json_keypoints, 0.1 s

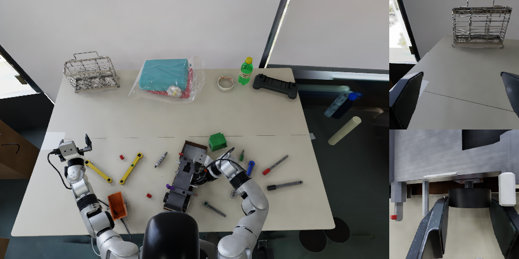R 295 -67 32, -11 62 -78, 87 -32 -38, 39. L 433 410 134, 95 28 -11, 28 -96 -4, 83. Camera -5 -37 995, 48 -2 -88, -3 -100 1
{"right": {"points": [308.8, -141.1, 125.1, 269.4, -57.6, 43.0, 320.9, -76.6, 20.4]}, "left": {"points": [319.1, 376.0, 147.1, 448.0, 360.6, 131.8, 418.8, 459.7, 136.1]}}

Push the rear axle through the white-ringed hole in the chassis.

{"right": {"points": [310.3, -134.5, 125.5, 288.7, -57.3, 35.6, 306.3, -63.6, 28.2]}, "left": {"points": [319.1, 376.0, 147.1, 447.9, 360.7, 131.8, 418.8, 459.8, 136.1]}}
